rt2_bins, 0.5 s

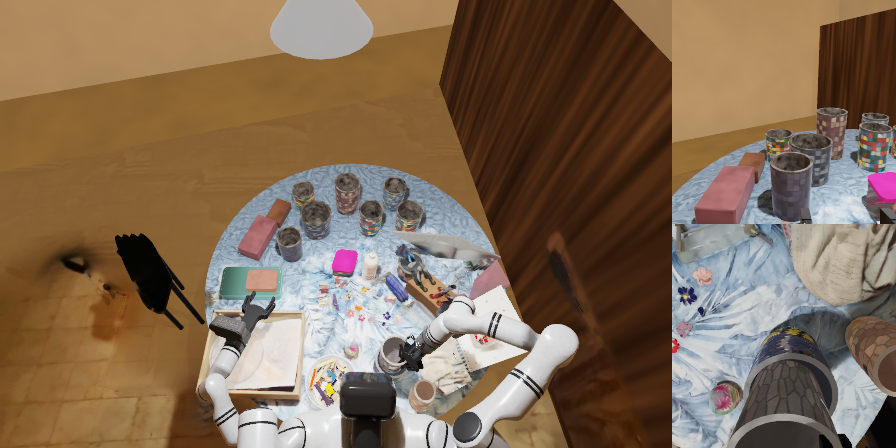R 228 -129 213, -13 32 -94, -85 -52 -6, 8. L 423 317 235, 92 -27 -28, -28 -96 1, 62. Camera -96 50 1432, 56 2 -83, 2 -100 -1

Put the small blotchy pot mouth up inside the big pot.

0 128 128 103 128 128 128 255 128 128 128 128 128 128 0
